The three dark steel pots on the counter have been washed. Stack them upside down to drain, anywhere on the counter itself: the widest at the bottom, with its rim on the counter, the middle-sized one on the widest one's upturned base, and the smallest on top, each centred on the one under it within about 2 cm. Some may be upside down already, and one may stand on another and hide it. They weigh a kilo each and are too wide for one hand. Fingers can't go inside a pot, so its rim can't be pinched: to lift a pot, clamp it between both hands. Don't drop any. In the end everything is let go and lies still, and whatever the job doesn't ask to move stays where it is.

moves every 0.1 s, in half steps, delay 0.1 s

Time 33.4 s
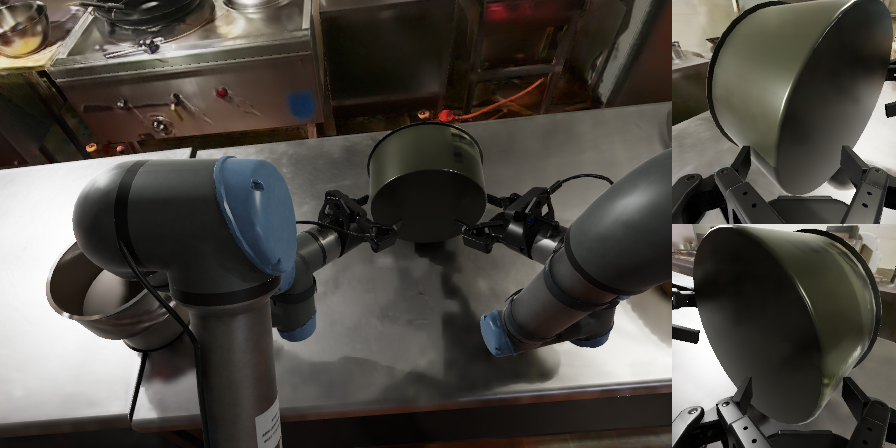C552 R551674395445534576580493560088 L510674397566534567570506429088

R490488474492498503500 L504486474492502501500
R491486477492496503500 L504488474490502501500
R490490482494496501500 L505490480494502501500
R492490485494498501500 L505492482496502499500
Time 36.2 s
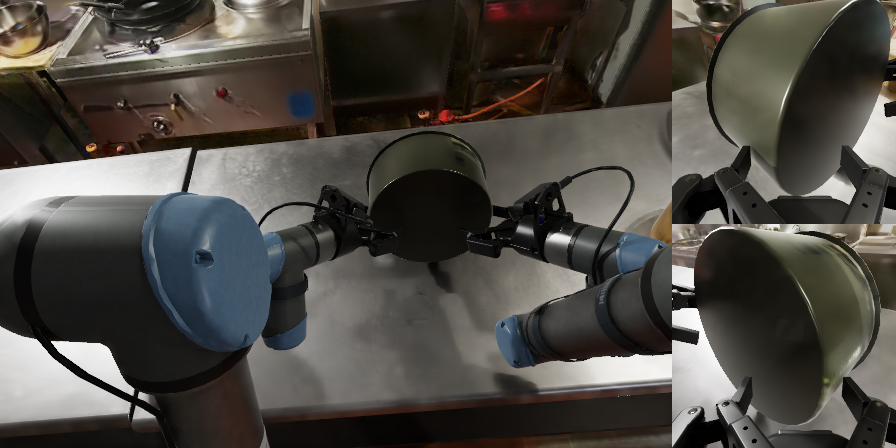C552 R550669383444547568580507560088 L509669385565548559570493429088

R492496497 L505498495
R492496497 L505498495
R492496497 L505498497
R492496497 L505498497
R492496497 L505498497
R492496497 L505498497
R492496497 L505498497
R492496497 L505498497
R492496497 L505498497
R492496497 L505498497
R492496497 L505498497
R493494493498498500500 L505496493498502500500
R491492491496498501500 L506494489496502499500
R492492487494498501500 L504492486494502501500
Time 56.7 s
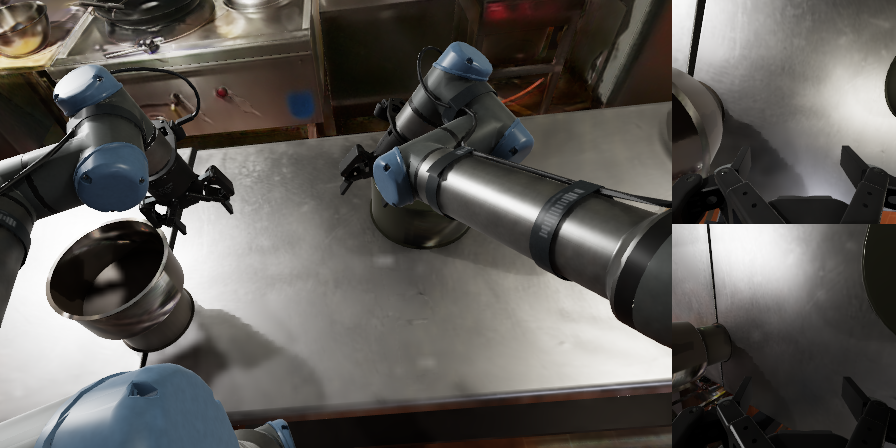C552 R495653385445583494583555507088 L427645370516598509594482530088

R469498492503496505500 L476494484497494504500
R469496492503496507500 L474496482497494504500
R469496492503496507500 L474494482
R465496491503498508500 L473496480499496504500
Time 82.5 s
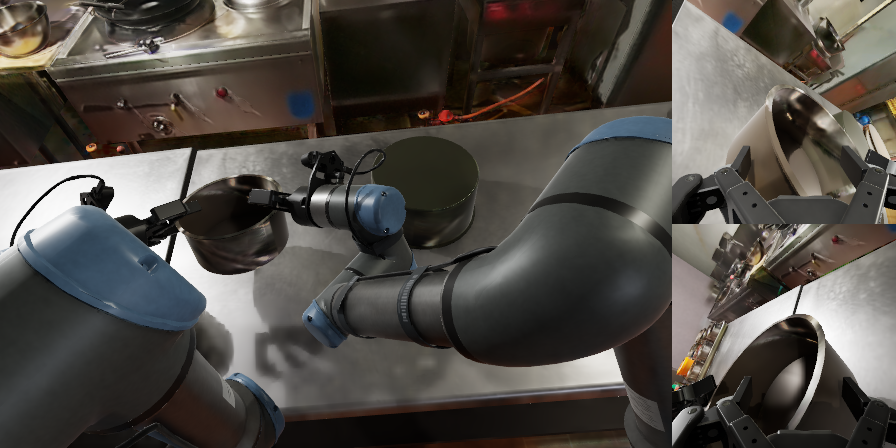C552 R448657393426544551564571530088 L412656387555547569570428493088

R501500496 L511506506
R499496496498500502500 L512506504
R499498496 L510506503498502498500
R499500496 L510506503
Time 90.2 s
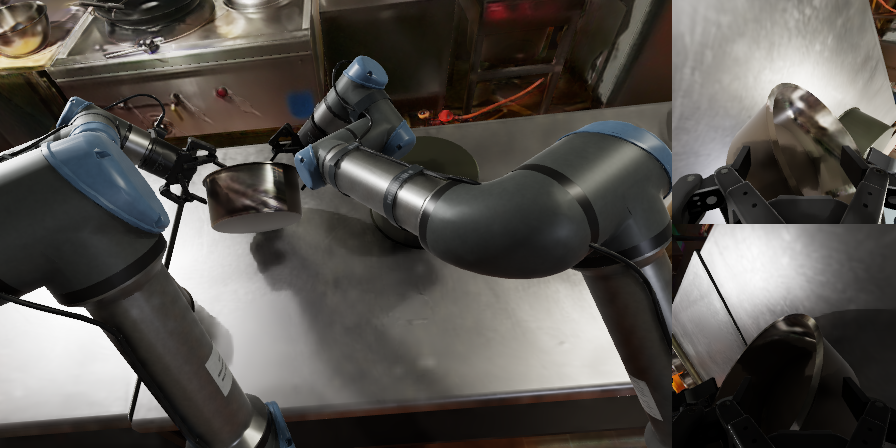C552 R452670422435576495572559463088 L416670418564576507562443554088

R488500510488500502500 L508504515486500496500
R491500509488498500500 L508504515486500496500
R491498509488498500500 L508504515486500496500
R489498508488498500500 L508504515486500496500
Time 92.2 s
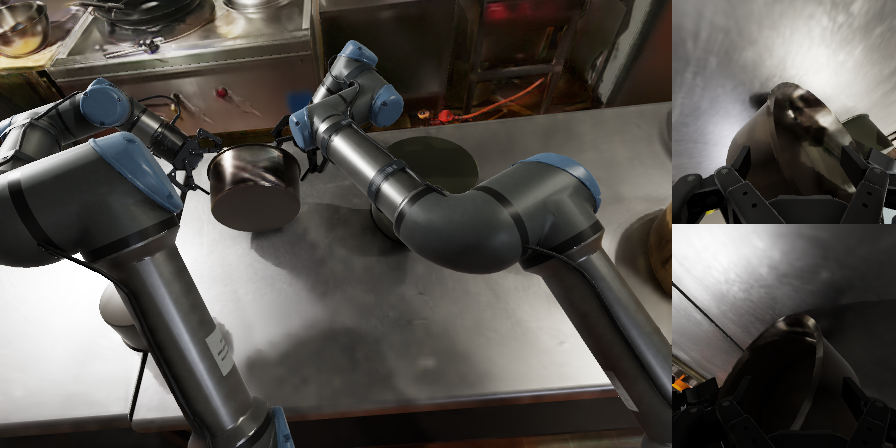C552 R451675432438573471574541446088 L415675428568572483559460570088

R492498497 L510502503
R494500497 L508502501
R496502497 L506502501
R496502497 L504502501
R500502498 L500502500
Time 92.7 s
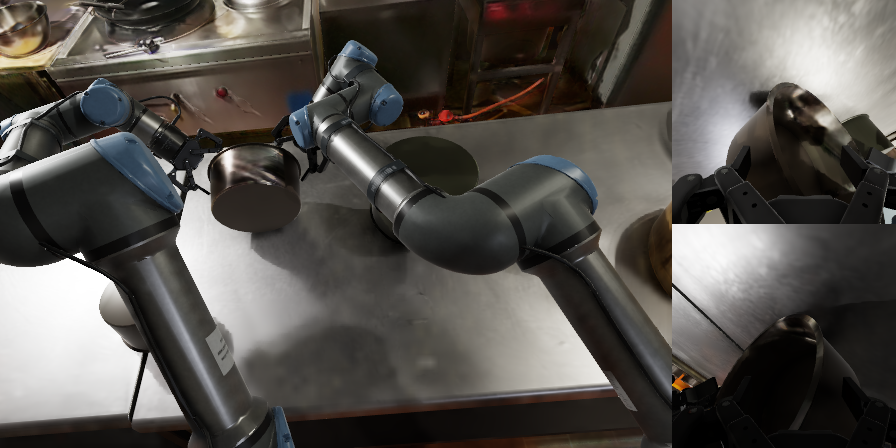C552 R451675432438572470574541446088 L415675428568571483559461570088

R504500501 L496502499
R504500501 L496500501
R506498501 L494500501
R508498501 L492500501
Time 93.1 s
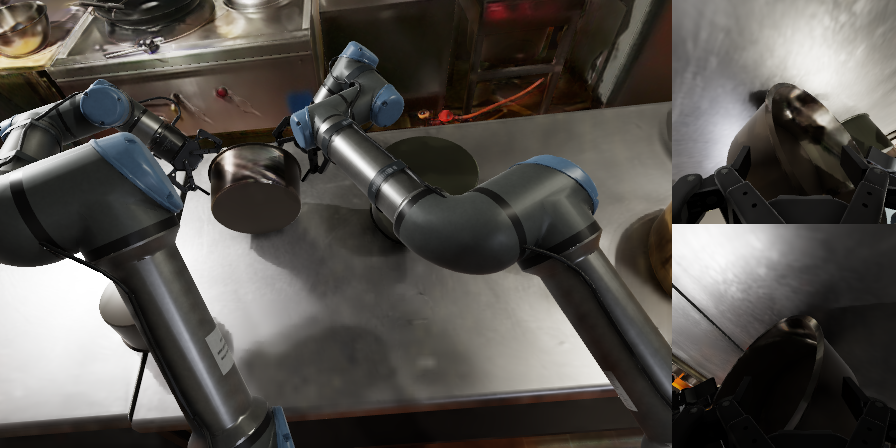C552 R451675432438572470574541447088 L415675428568571482559461570088

R510498501 L490502499
R510494501 L490502501
R508494501 L492502501
R506494501 L492500501
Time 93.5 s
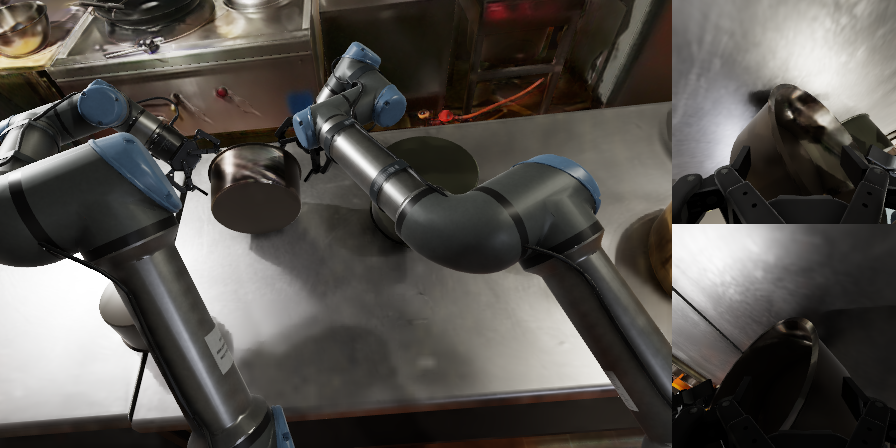C552 R453676432438572470574541446088 L413675428568571482559460570088

R506494501 L492500499
R506494501 L492500499
R506494501 L492502499
R506492501 L492502501
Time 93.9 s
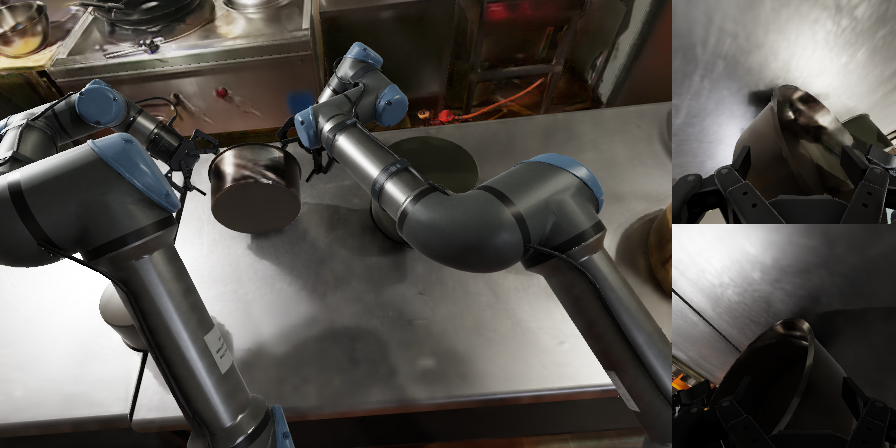C552 R454676432438572470574541446088 L412675428568571482559460570088

R506492501 L492502501
R506494501 L492500501
R506494501 L492500499
R506494501 L492500499
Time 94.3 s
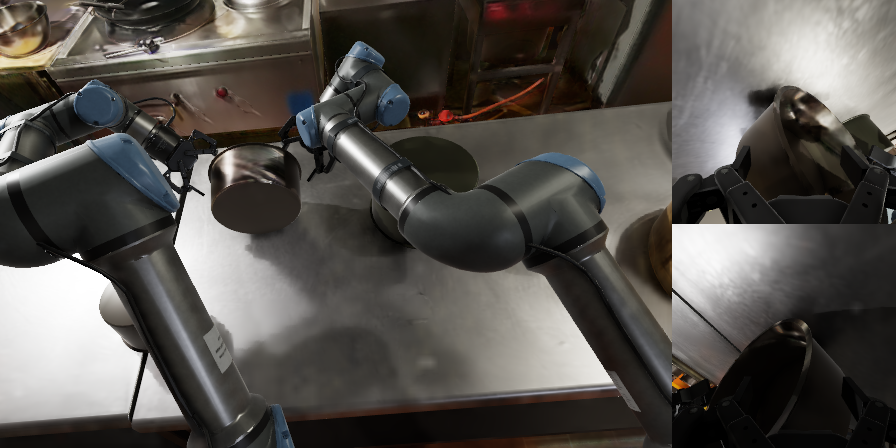C552 R455676433438572470574541446088 L411675428568571482559460570088

R508494501 L492502499
R506494501 L494502501
R504494501 L496502501
R502494500
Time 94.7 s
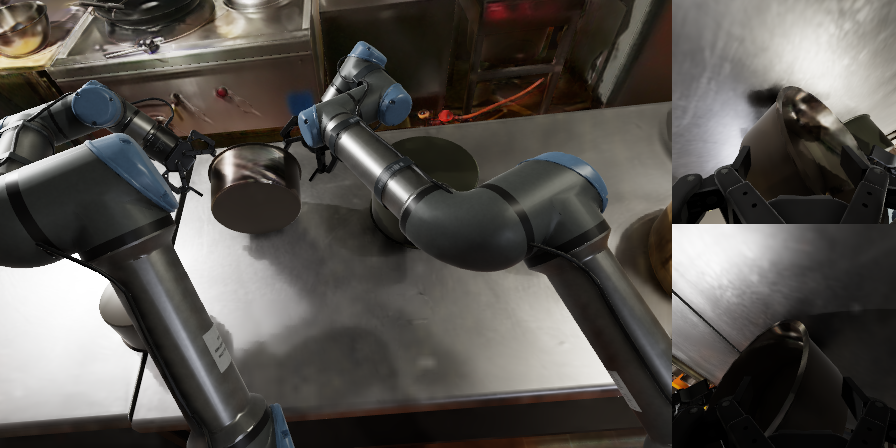C552 R456676433438572470574541446088 L410675427568571482559460570088

R500492502
R500494500
R500494500
hold
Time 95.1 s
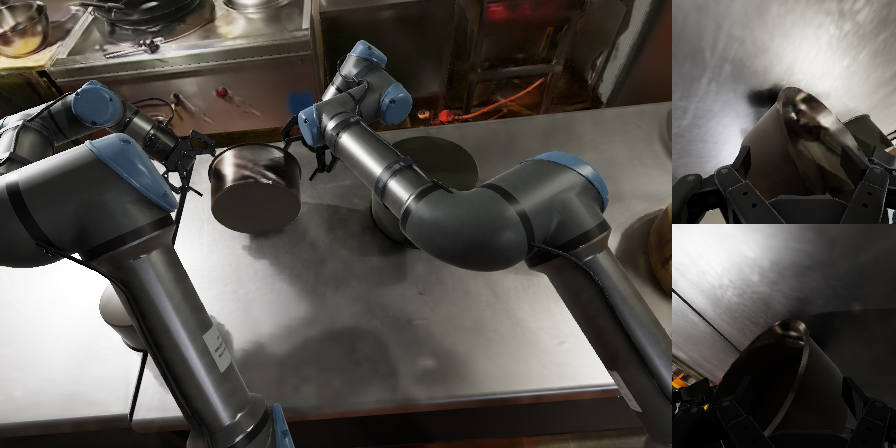C552 R456676433438572470574541447088 L410675427568571482559460570088

R500496502
hold
hold
hold
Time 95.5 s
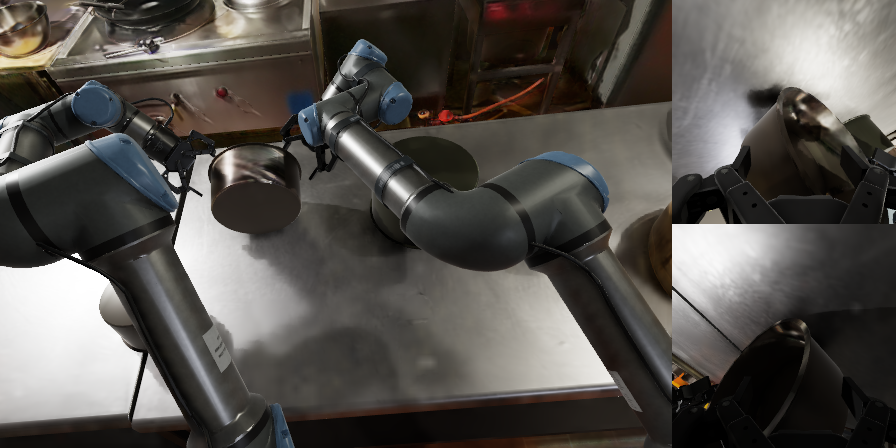C552 R456675433437572470574542447088 L410675427568571482559461570088

hold
R510494503501496504500 L490494501503504492500
R517486507507494511500 L480488501508506485500
R523478511510492516500 L471484502511508479500
R517482508510492514500 L478488501510506483500
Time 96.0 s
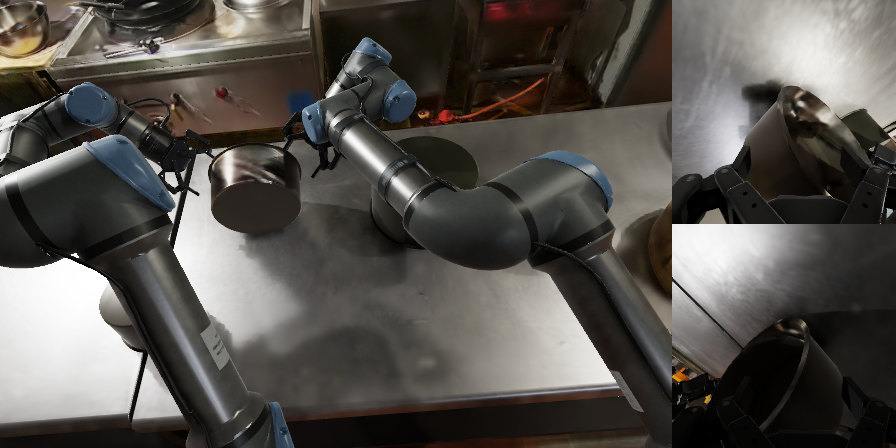C552 R458674434435570470573546449088 L408674428572567483558455568088

R518476505516490514500 L478488497516506484500
R518476499522490517500 L477488491523506483500
R519474497524490518500 L478486487523506481500
R515478492528490516500 L482486481529506484500
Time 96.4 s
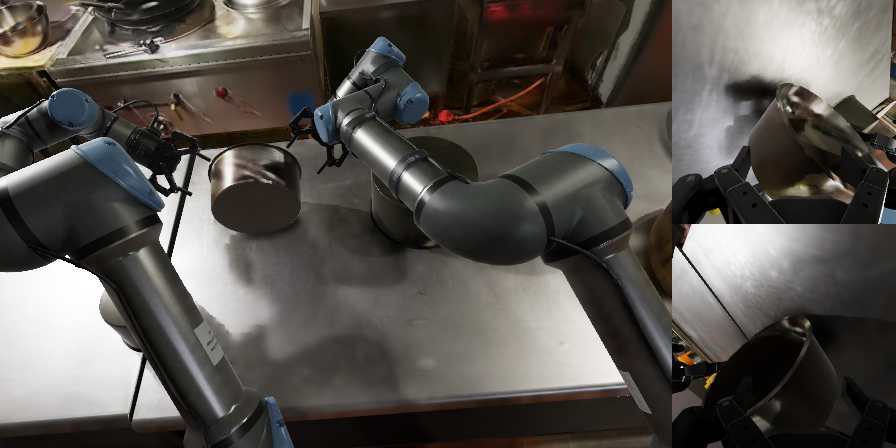C552 R461670434430567473571557459088 L404672427578561486555442560088

R514482486535490513500 L485488478534506489500
R510486487527494510500 L490492482527504494500
R508486487529494508500 L492492483527502496500
R506492485533494507500 L497494481531502496500
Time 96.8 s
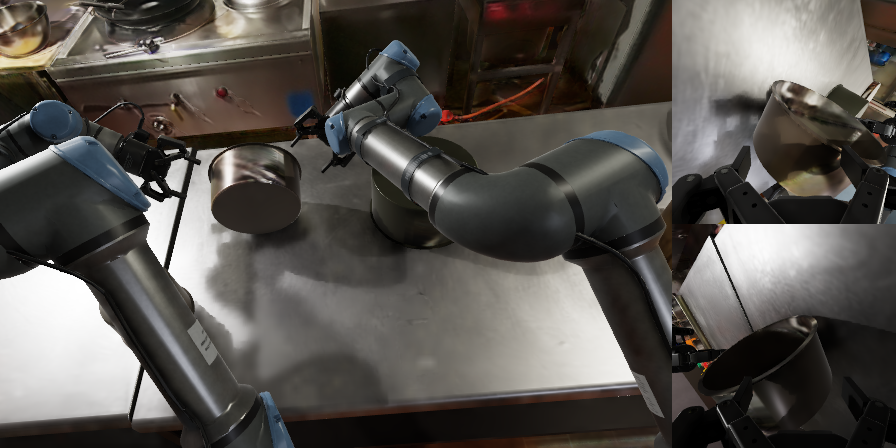C552 R463668432426565481568569474088 L401671423582557494553429547088

R509492477545494508500 L496494473543502498500
R505492479545494508500 L497494475542502500500
R503494478546494506500 L497496475542500502500
R503496478546494505500 L499498476542498504500
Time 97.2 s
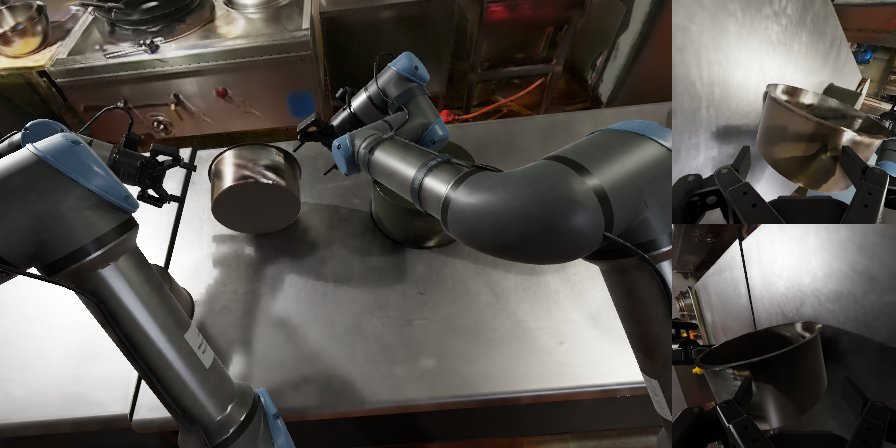C552 R465667429424564495565576495088 L400670419583556507552420528088

R503496476546496505500 L501498476544498506500
R503498476546496505500 L503498476544498506500
R501500476544496502500 L503500478543500508500
R499502478544496502500 L505502479541498508500
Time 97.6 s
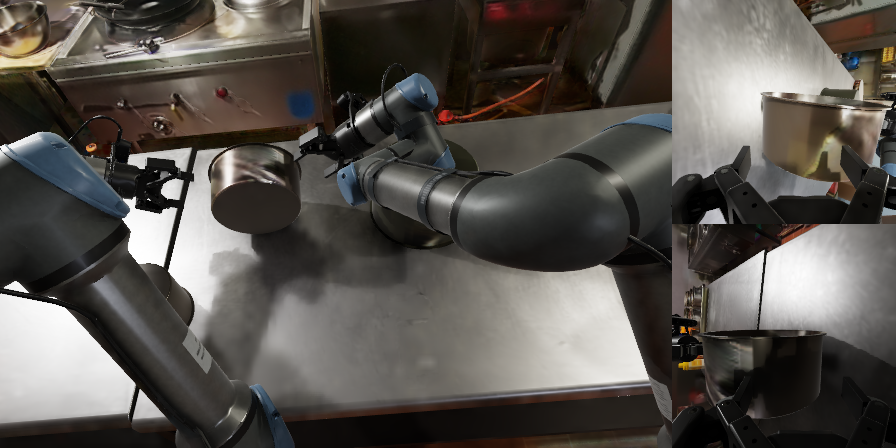C552 R466667425422561510562576519088 L400670415581555522555417506088

R499502478544496502500 L505502479541498510500
R499504478546498503500 L507502479541498510500
R497504477547498499500 L507502479543500512500
R497506477547498499500 L509504479542500514500
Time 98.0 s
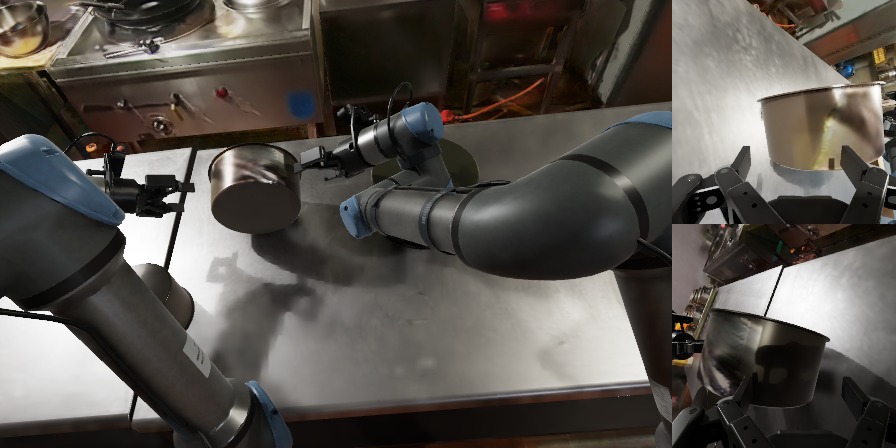C552 R466668421421556525561568540088 L401671411577552537560421486088

R495508477545496496500 L511504479542498516500
R495510477545496498500 L513506482542498516500
R493516477543496494500 L517508482542500518500
R493520479543498494500 L516510484542500520500
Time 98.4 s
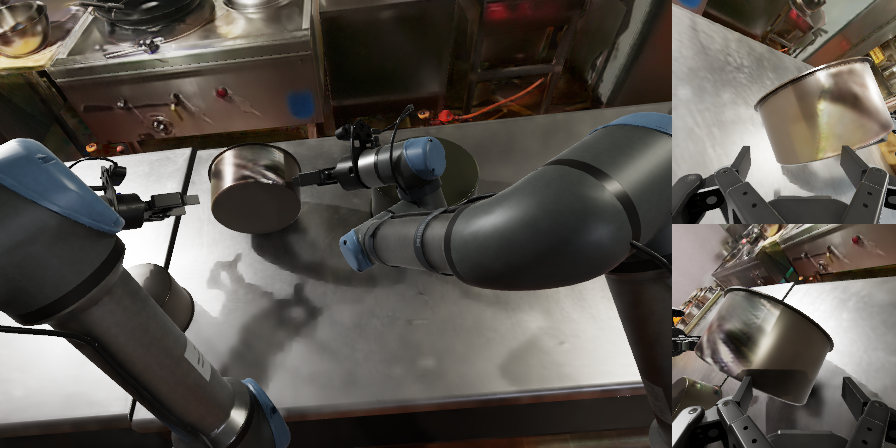C552 R465669417421548539561553559088 L403672408572548551567434467088

R489524480540498492500 L520510487539500524500
R488524484536498491500 L520510491535500523500
R490518488525498492500 L515508494524502518500
R491518495520500491500 L514508498518502515500
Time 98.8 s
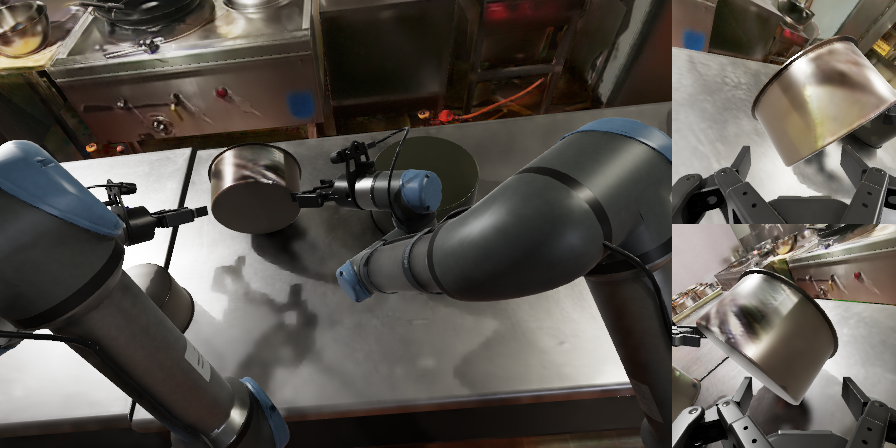C552 R463672413422541548562534571088 L406674405566544561575453453088

R488518496517500492500 L516510500516502514500
R488522496518500490500 L520512501518500517500
R490518497515498492500 L516508500514500512500
R490516501511500493500 L514508500510500512500
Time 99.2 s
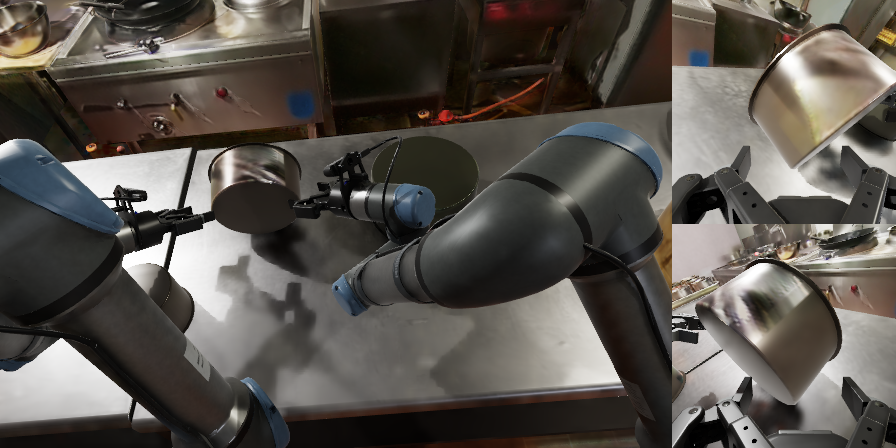C552 R461675413424539552563523574088 L408676406562544566579466449088

R490514503509500495500 L514506502508502511500
R490512503509500495500 L516508504508502511500
R492510503509500493500 L514506504507502509500
R492510503507500495500 L512506504507500507500
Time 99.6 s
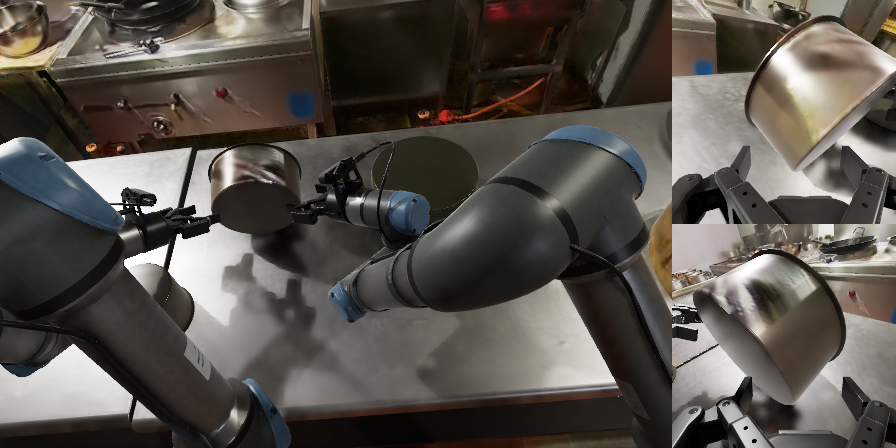C552 R460677413426539555564516575088 L410677406559544568580475446088

R492508503507500495500 L510506501505500507500
R492508503505500497500 L510506501505500507500
R492508503505500495500 L510504501503502507500
R493506503 L508504501503500505500
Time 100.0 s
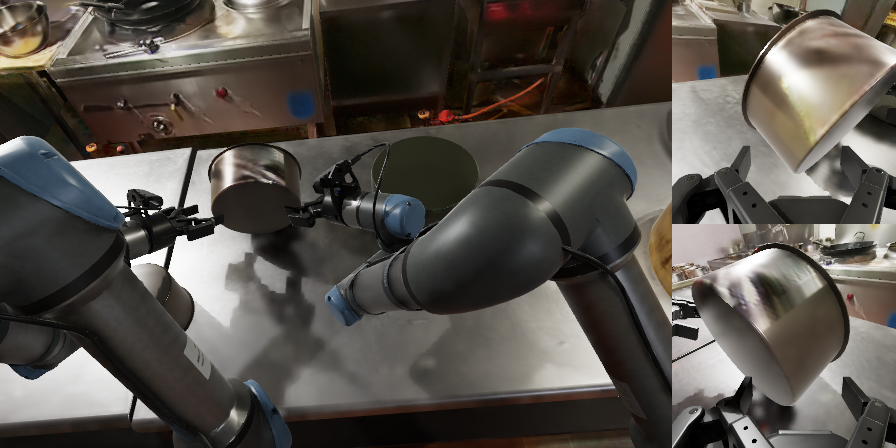C552 R459678413427539556564511576088 L411678407557544569581481445088

R496506501505500497500 L508502501503500505500
R496506501 L506502501
R494506501 L508502501501502504500
R493506503502500498500 L508504503501502504500
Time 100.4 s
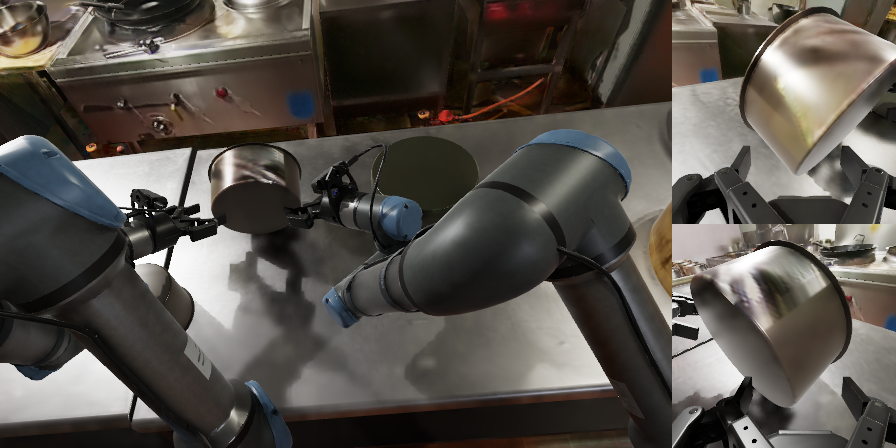C552 R458679414427539557564508576088 L412679407556544570582484445088

R495506503 L508502503
R495506503503500496500 L506502503503500505500
R495506503 L506502503
R493504503503500496500 L506502503503500505500
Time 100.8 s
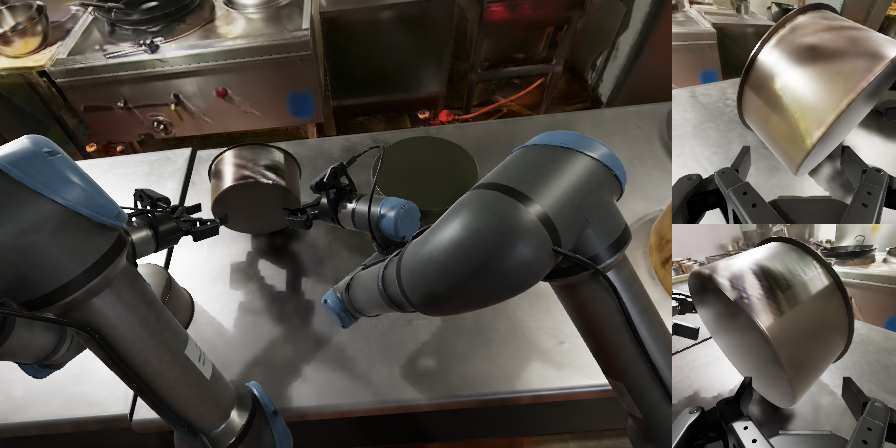C552 R457679414428539557564507576088 L413679408555545570582487444088

R495504503 L508502501
R496506501505500497500 L506502501503500505500
R495506503 L508504501
R496504501 L506502501501500504500
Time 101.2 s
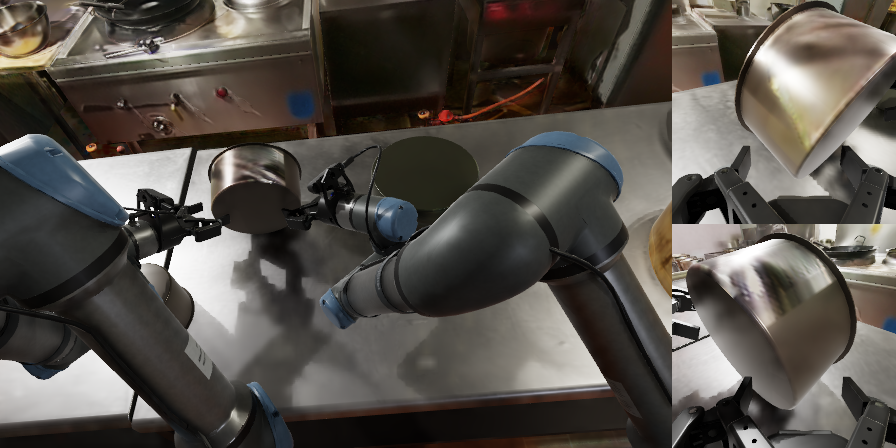C552 R457680414428539558564504576088 L414679408554545571582490444088

R496504501 L504502501
R498504500
hold
hold
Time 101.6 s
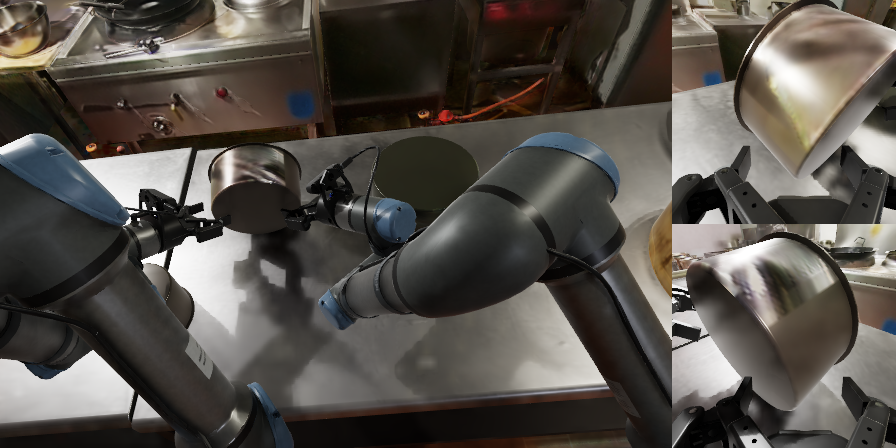C552 R456680415429539558564504576088 L414680408553545571582491444088

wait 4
R496498499 L506498501
R492498497 L510496499
R492498497 L510496499
R492498497 L508498499
R492496497 L508498501
R492496497 L508498501500502500500
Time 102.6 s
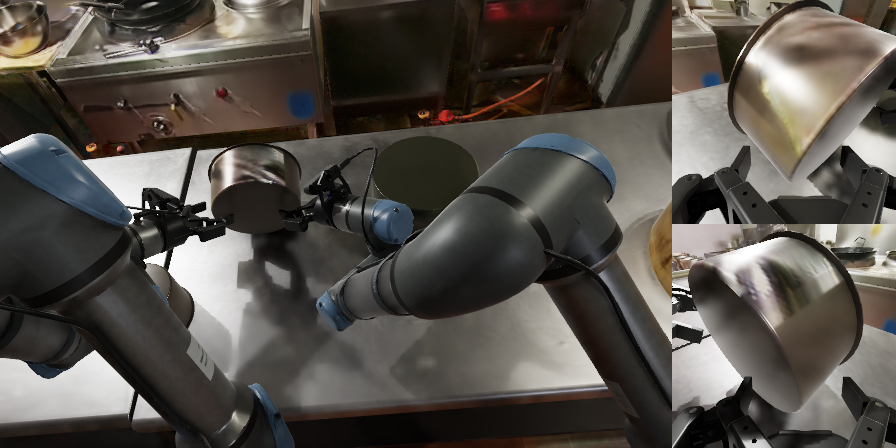C552 R455680414429539558564504576088 L416679408553545571582491444088

R494496499 L506500501
R494496499 L504500501
R494496499 L504498501
R494498499 L504500501
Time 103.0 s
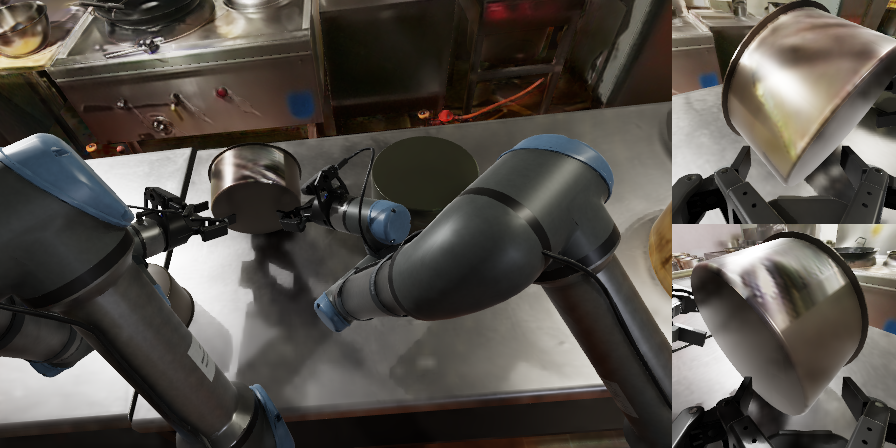C552 R454680414429539558564504576088 L417679408554545571582491443088

R496498499 L504500501
R496498499 L504502501
R496500499 L504502501
R496500499 L504502501
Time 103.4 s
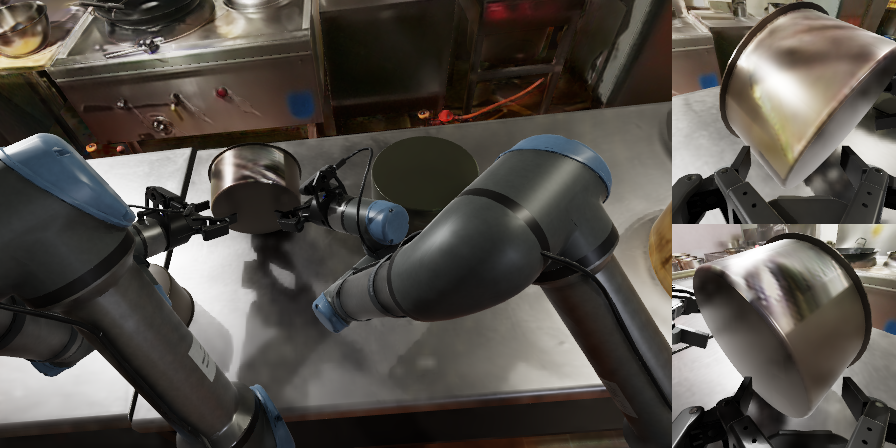C552 R453680414429539558564504576088 L418679409554545571582491443088

R494500499 L504502501
R496502499 L504502501
R496502499 L504502501
R496500499
